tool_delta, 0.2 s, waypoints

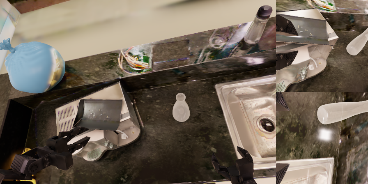R 199 927 131, -16 59 79, 98 -3 22, 103. L -389 713 181, 37 75 54, -3 59 -80, 33. Camera 1048, -19 88 44, 98 22 0

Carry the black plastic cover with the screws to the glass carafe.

L484499494497496506496
